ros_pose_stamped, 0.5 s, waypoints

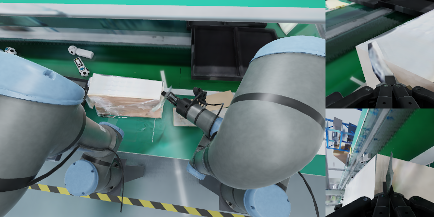R 383 58 153, 59 74 -33, -3 -39 -92, 0. L 380 426 155, 67 -57 -47, -67 -74 -7, 0. Camera 73 -6 758, 36 10 -93, 11 -99 -6
right_pose: {position: {x: 0.3826, y: 0.0584, z: 0.1527}, orientation: {x: -0.796, y: 0.182, z: -0.250, w: 0.521}}
right_gripper: {position: 0.0000}
left_pose: {position: {x: 0.3800, y: 0.4258, z: 0.1553}, orientation: {x: 0.794, y: -0.326, z: 0.488, w: 0.159}}
left_gripper: {position: 0.0000}

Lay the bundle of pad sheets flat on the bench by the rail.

right_pose: {position: {x: 0.3700, y: 0.0589, z: 0.1568}, orientation: {x: -0.793, y: 0.179, z: -0.248, w: 0.527}}
left_pose: {position: {x: 0.3698, y: 0.4197, z: 0.1549}, orientation: {x: 0.798, y: -0.321, z: 0.485, w: 0.158}}
